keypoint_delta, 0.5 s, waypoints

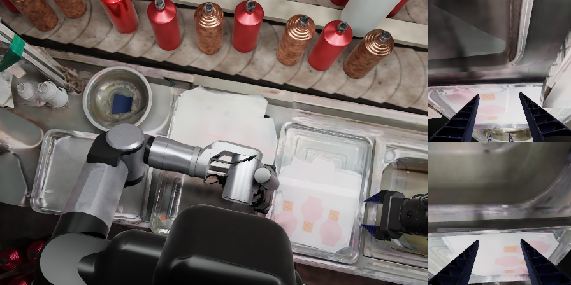R 433 1035 4, -26 96 6, -21 0 -98, 65. L 166 1036 64, 33 94 -8, 21 0 98, 65. Camera 1076, 0 98 20, 100 0 0

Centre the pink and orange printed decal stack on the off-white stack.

R497518500502499504500499496 L507518498502499503500499495
